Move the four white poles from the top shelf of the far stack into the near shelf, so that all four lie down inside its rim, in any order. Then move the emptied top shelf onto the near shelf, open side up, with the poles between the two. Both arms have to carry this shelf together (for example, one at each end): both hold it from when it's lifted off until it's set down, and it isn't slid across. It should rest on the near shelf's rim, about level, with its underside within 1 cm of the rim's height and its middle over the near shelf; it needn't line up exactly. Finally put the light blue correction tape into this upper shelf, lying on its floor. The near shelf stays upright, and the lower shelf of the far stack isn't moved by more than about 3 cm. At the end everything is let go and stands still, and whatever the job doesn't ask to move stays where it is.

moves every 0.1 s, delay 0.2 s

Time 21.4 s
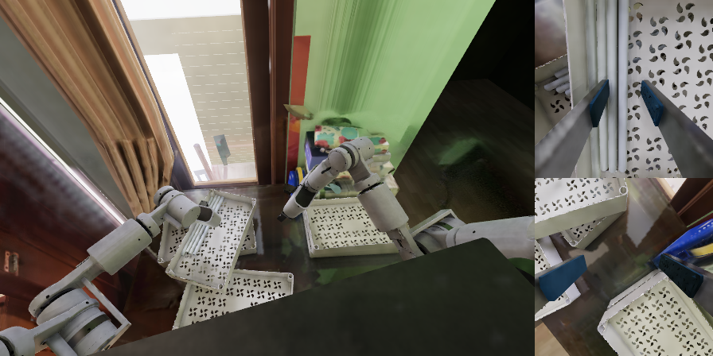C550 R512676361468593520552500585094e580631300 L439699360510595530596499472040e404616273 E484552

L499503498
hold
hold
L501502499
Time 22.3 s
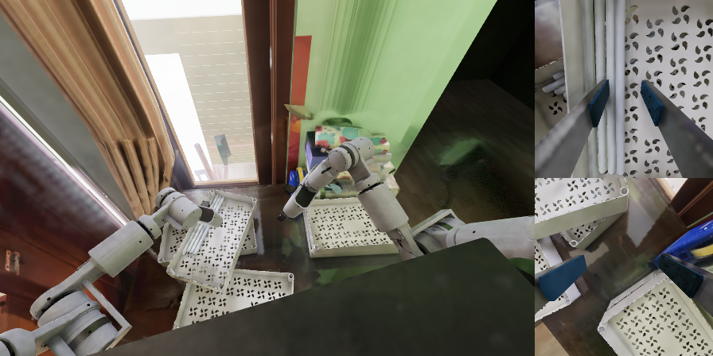C550 R512676361468593520552500585094e580631300 L442699360510594532596499472040e404617272 E484552

L500500500500500500500
L500500500500500500500 B500500500
L502503497
L501502498
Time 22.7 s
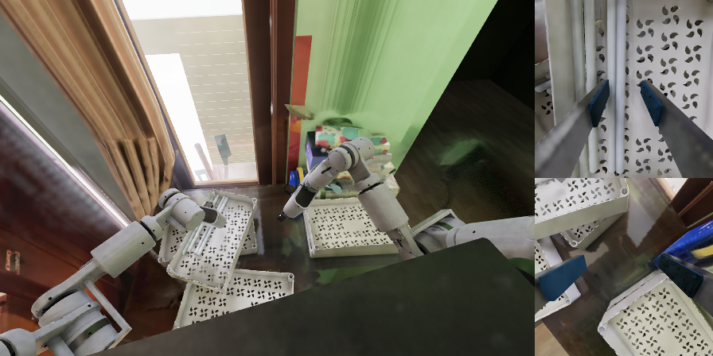C550 R512676361468593520552500585094e580631301 L442699359511594532596499472040e405617272 E484552

hold
hold
L498503502499500501500
L496507504498501501500
L497504503
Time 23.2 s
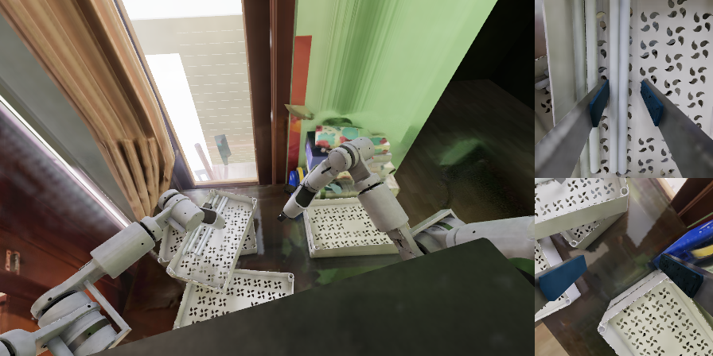C550 R512676361468593520552500585094e580631300 L441701358509595529596500473040e405616273 E484552

hold
L500500500500500500495
L500500500500500500495
L500500500500500500495
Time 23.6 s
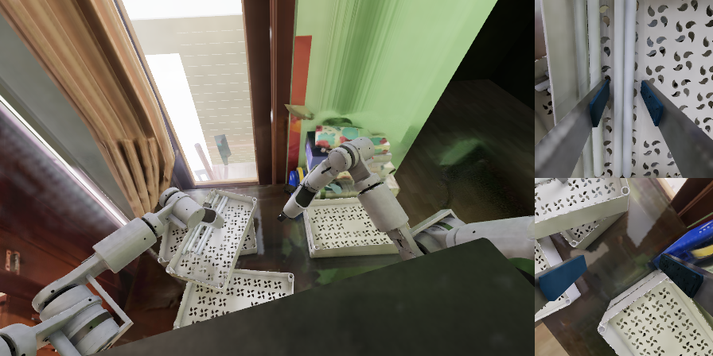C550 R512676361468593520552500585094e580631300 L440702359509595529596500472037e406615274 E484552

L500500500500500500495
L500500500500500500495
L500499500500500500495
L500500500500500500495
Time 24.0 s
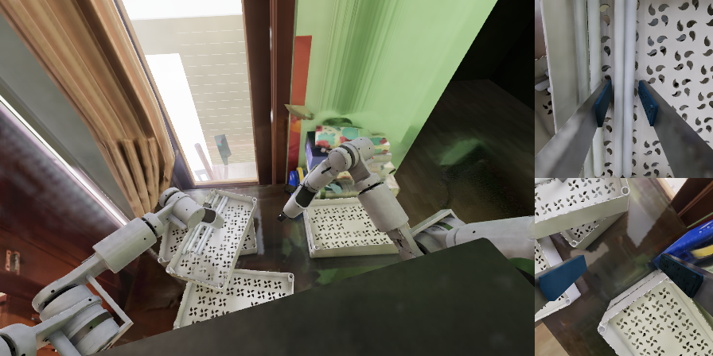C550 R512676361468593520552500585094e580631300 L440702359509595529596500472032e406615274 E484552

L500500500500500500495
L501499500500500500495
L500500500500500500495
L500500500500500500495
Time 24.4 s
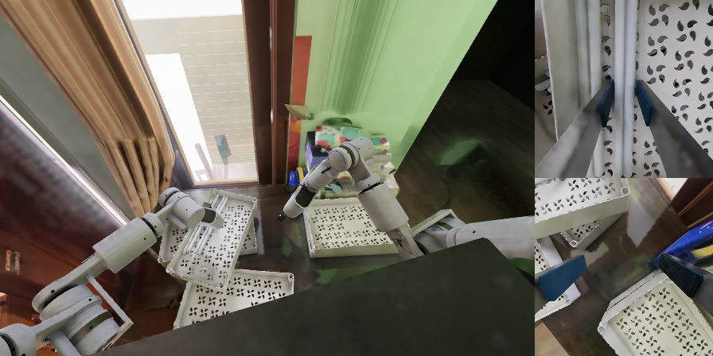C550 R512676361468593520552500585094e580631300 L440702359509595529596500472026e406615274 E484552

L500500500500500500495
L500500500500500500495
L500500500500500500495
L500500500500500500508
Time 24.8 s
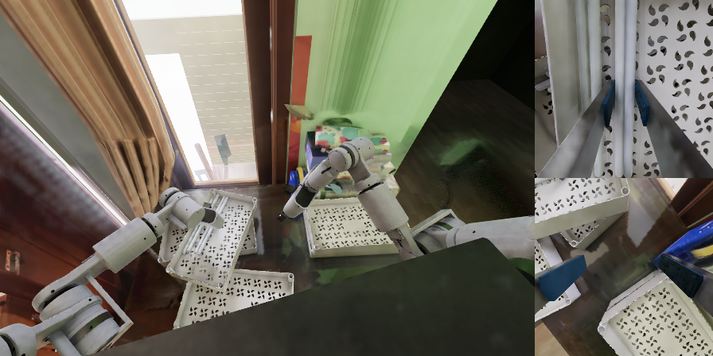C550 R512676361468593520552500585094e580631300 L440702359509595529596500472023e406615274 E484552

hold
hold
hold
hold
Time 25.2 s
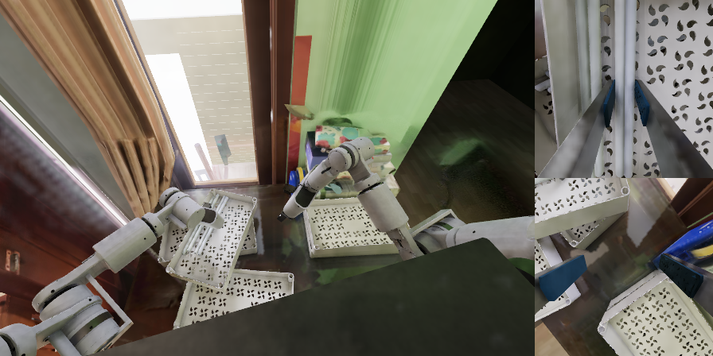C550 R512676361468593520552500585094e580631300 L440702359509595529596500472023e405615274 E484552

L501487498
L501475496
L504463486500504500500
L508454476500509500500
L516473461500519500500
L522493451500527501500
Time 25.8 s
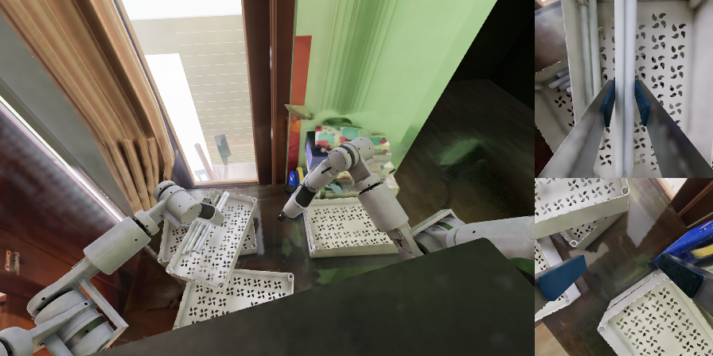C550 R512676361468593520552500585094e580631300 L444686354512595529594499466023e401618271 E484552

L524502446499529501500
L525501447500529500500
L524502447500529500500
L524502447499530500500e504518477
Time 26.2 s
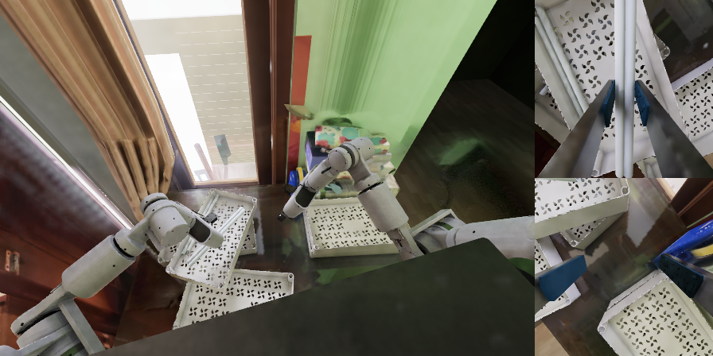C550 R512676361468593520552500585094e580631300 L455684330523595521567500426023e395625263 E484552

L524501447499530500500e512520476
L526501447499528499500
L526501448500529499500
L524501448500529500500e512511485
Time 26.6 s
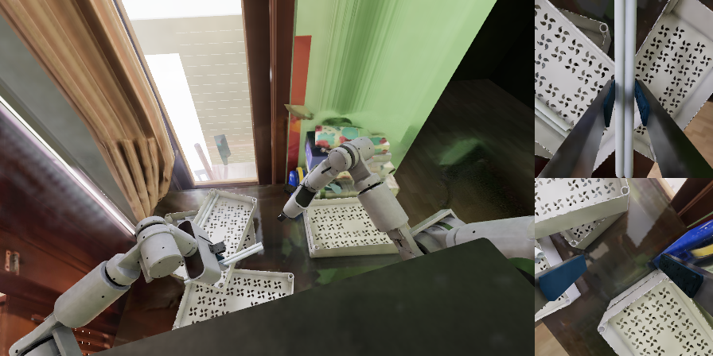C550 R512676361468593520552500585094e580631300 L464685310529595510534500406023e395630256 E484552

L522512452502527500500e516517476
L522523457504524500500
L512538477507513500500
L503550495510503499500e502520456
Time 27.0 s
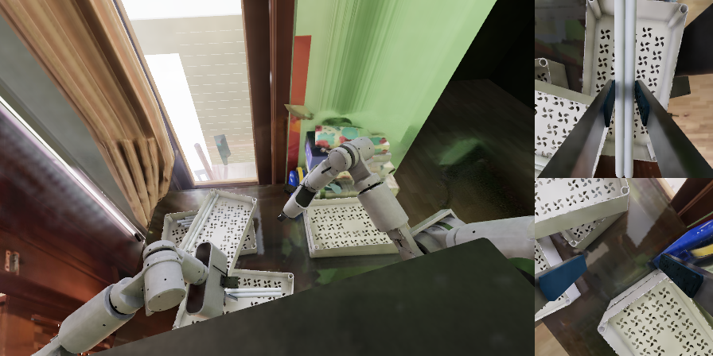C550 R512676361468593520552500585094e580631300 L473690290531595501494503400023e398636247 E484552

L500545500508500499500e507517458
L500535499505500500500
L500524500
L500517500e514505482
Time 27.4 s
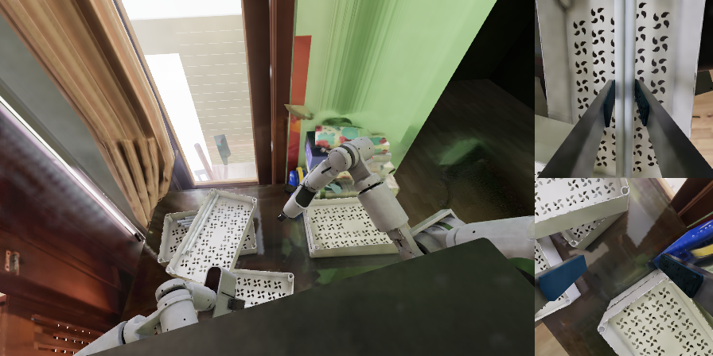C550 R512676361468593520552500585094e580631300 L474708289533594511491515402023e399641234 E484552

L500508500e514504486
L502502498
hold
hold
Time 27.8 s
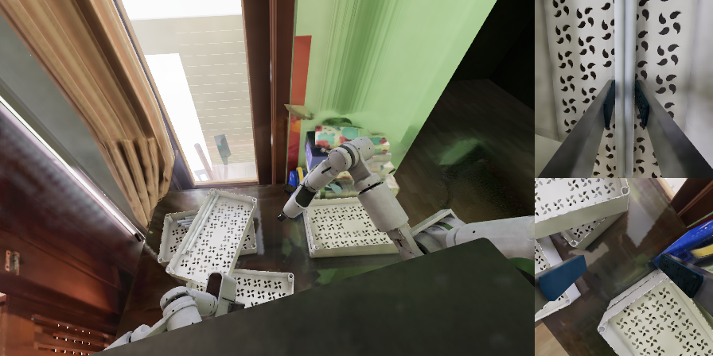C550 R512676361468593520552500585094e580631300 L473713288531594511490515402023e401643230 E484552

L500498503500499500514
L500497505500499500512
L500487502500500500505e515502491
L500476498e519503487
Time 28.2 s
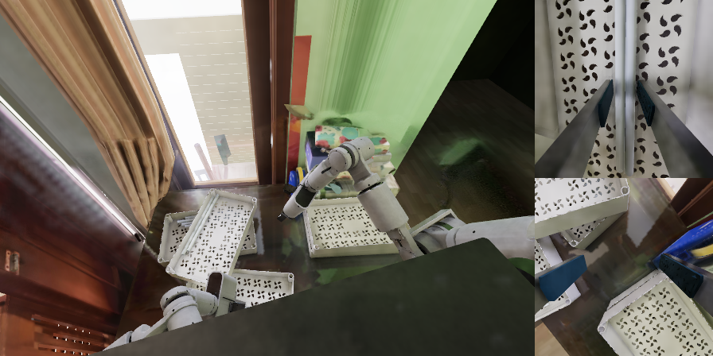C550 R512676361468593520552500585094e580631300 L473711290532594512490515402036e404643229 E484552

L501459496495499500500
L500445497491500500500
L494446513490493500506
L487454526490485500506e518484538
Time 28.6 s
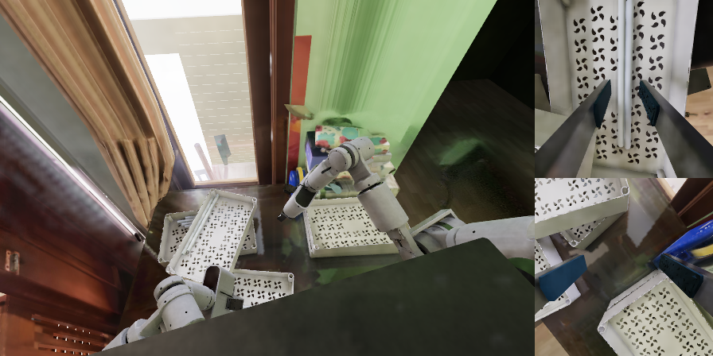C550 R512676361468593520552500585094e580631300 L473697288531595505490508401036e409641233 E484552

L481474541495478500500
L475492551499473500500
L472499554500471500500e485491520
L472499554501472500500e481489524
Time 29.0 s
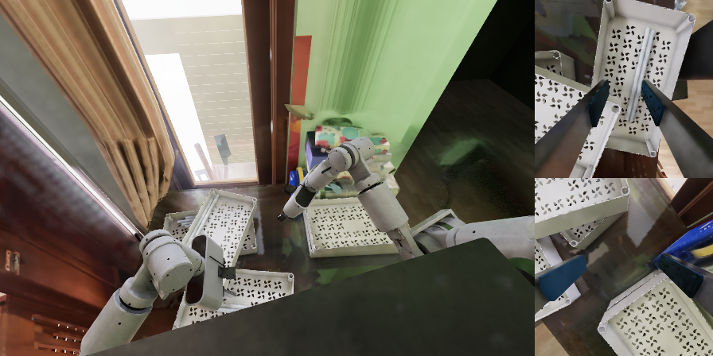C550 R512676361468593520552500585094e580631300 L465684307530595507527499404041e413636246 E484552

L471499554501473500500
L472499554500471500500
L471500553500471501500e490484526
L473499553501472500500e486480529
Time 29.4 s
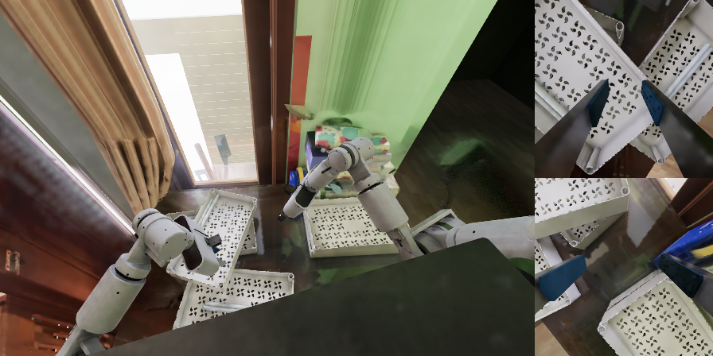C550 R512676361468593520552500585094e580631300 L453685327524595518561499421041e410632254 E484552

L470499554501472500500
L470498554500472500500
L474506549500475500500e496472530
L476513543500478501500e492471529
